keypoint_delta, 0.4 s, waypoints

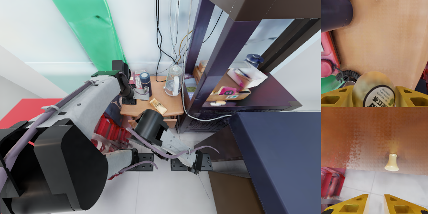R -65 651 186, -32 64 70, 94 27 18, 12. L -158 422 319, 1 92 39, 3 39 -92, 34. Camera 914, 0 85 52, 100 1 0

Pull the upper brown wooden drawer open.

R503500500507500505499497503 L498499497500498504500501496
